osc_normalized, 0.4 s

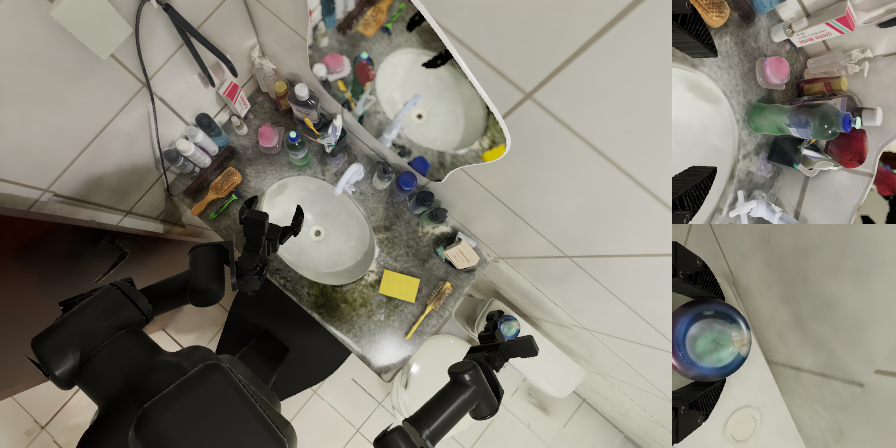R 507 -511 -102, 60 -30 -74, -44 -90 1, 79. L 333 250 117, 70 38 -60, 48 -88 0, 105. Camera 317 25 1070, 7 7 -100, 65 -76 -1

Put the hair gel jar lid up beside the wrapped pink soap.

[-0.007, 0.011, 0.049, 0.005, 0.003, -0.001, 0.29, 0.000, 0.000, 0.000, 0.000, 0.000, 0.000, -1.00]
